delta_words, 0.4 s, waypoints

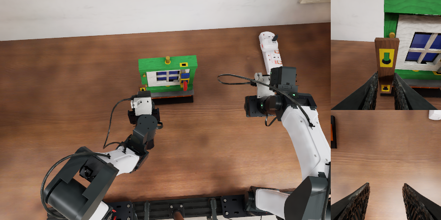R 303 767 308, -3 94 35, 100 1 7, 53. L -79 770 347, -7 24 97, 100 -2 8, 24. Camera 909, 0 93 36, 100 1 0

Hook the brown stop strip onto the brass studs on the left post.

R right 0 tipaway 0 open 1 L right 5 up 14 away 18 tipaway 2 tipleft 1 close 11
